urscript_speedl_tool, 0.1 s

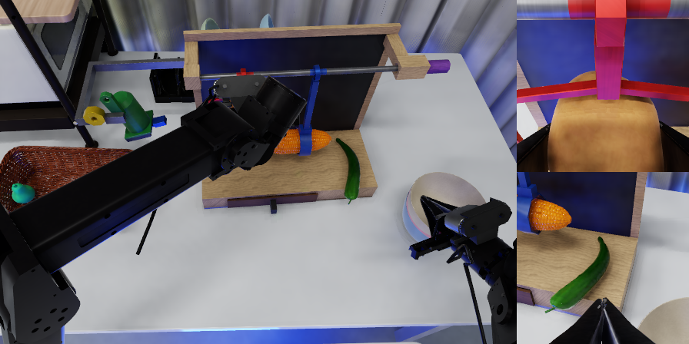R 294 514 281, -33 35 88, 94 0 35, 0. L -14 482 440, -9 57 82, 99 0 11, 61. Camera 699, 2 84 55, 100 -3 0

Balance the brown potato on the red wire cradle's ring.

speedl(in_tool([0.000, 0.000, 0.000, 0.00, 0.00, 0.00]), a=5) # right
rq_move(255) # right
speedl(in_tool([0.000, 0.000, 0.000, -0.04, 0.03, 0.01]), a=5) # left
rq_move(30) # left
